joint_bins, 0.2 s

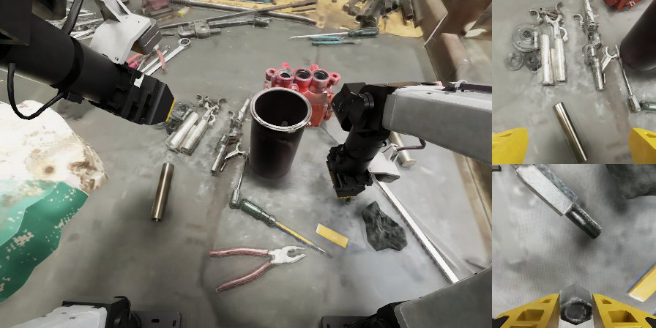R joints 8 99 66 -59 4 93, 287 -197 68, -4 -7 -100, -99 -10 4, 21. L joints -2 77 85 -67 14 20, 318 183 281, 50 -24 -83, -43 -90 0, 68. Camera 33 21 546, 54 -1 -84, 2 -100 2

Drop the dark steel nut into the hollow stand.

133 123 142 113 132 104 0 128 128 128 128 128 128 186
